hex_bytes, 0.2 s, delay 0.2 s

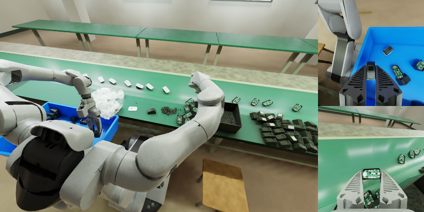R 394 670 804, 50 72 48, 81 -19 -56, 72. L -424 731 476, 9 90 -42, -99 10 2, 34. Camera 751, 0 71 70, 100 -1 0

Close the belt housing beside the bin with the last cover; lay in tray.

8008008008008008007897F68528C07CE81C7EFCED
